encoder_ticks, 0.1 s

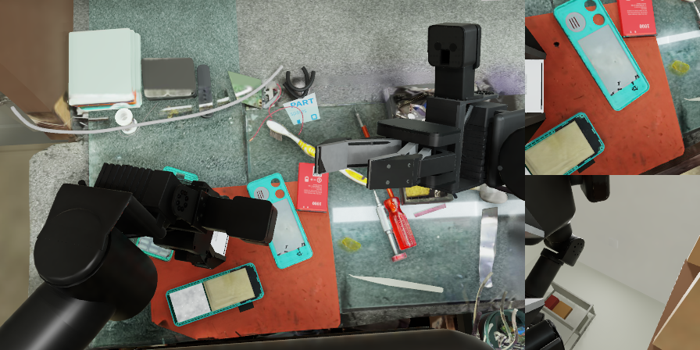R joints -10 -34 28 -90 -70 46 89, 298 -81 311, -25 79 57, 41 62 -67, 58. L joints -3 25 -43 -105 -49 27 -77, 283 57 16, -9 -33 -94, -97 26 0, 52. Camera 157 6 898, 23 -1 -97, -6 -100 0
1933,1666,2364,1021,1254,2569,3064,58,2017,2328,1562,855,1494,2352,1171,52

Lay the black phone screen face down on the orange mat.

1933,1666,2364,1021,1254,2569,3064,60,2016,2328,1562,855,1494,2352,1171,48
